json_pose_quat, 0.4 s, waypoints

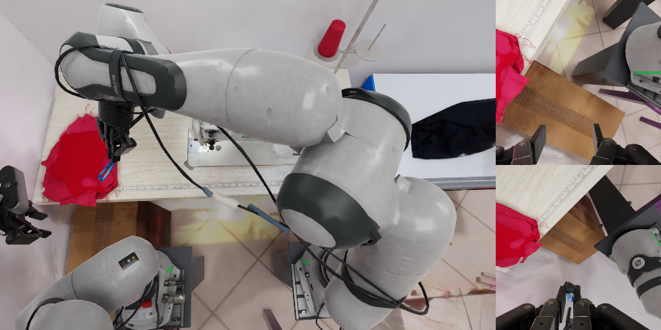R 307 316 280, -53 33 -78, -68 -71 16, 14. L 146 519 193, -16 -24 -96, -83 -49 26, 56. Camera 67 8 919, 30 -6 -95, -5 -100 5
{"right": {"position": [0.307, 0.316, 0.280], "rotation": [0.049, -0.865, 0.376, 0.329], "gripper": 0.014}, "left": {"position": [0.146, 0.519, 0.193], "rotation": [0.145, 0.862, -0.485, -0.014], "gripper": 0.056}}

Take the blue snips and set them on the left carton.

{"right": {"position": [0.222, 0.411, 0.222], "rotation": [0.065, -0.795, 0.471, 0.378], "gripper": 0.000}, "left": {"position": [0.139, 0.528, 0.193], "rotation": [0.138, 0.869, -0.473, -0.038]}}
